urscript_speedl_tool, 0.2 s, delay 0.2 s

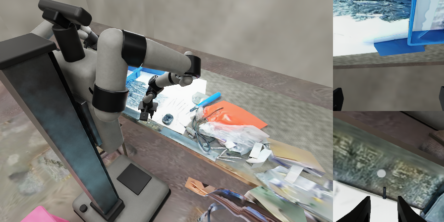R -100 749 737, 0 100 0, -99 0 15, 25. L -317 413 884, 32 82 48, -82 -2 58, 89. Camera 775, 0 69 72, 100 0 0

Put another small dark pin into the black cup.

speedl(in_tool([0.000, 0.000, 0.020, 0.00, 0.00, 0.00]), a=5) # right
rq_move(179) # right
speedl(in_tool([0.000, 0.000, 0.000, 0.00, 0.00, 0.00]), a=5) # left
rq_move(3) # left
